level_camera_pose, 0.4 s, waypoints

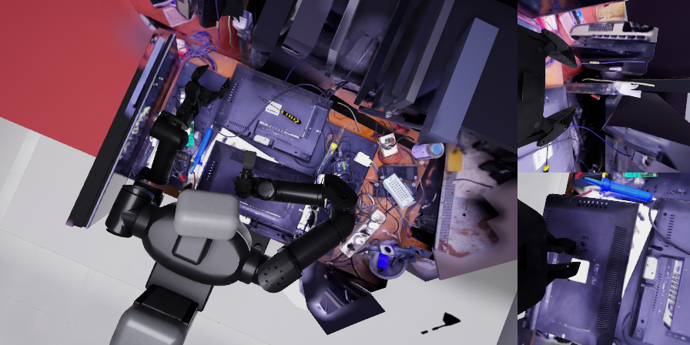R -51 1361 2, -1 100 0, 99 1 -17, 14. L -155 1252 463, 50 30 82, 86 -1 -52, 92. Camera 1462, 0 100 4, 100 0 0
R487840250499600500599501483014 L461813366550530582586499448092

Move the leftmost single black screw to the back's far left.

R488843251500600500599500483013
